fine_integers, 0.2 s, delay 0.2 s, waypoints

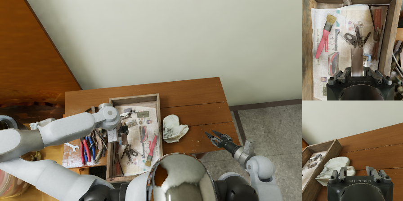R 299 -276 148, 72 44 -53, 25 -88 -40, 50. L 320 183 114, 3 -12 -99, -10 99 -13, 32. Camera -1 56 1182, 44 -3 -90, -6 -100 0
29941,-27571,14754,-23934,-712,-11486,5009,32007,18331,11386,-1660,31110,-1969,3153

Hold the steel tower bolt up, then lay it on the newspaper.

29631,-23216,15427,-22001,864,-9741,4976,32558,15204,14395,-1881,30264,-5819,0
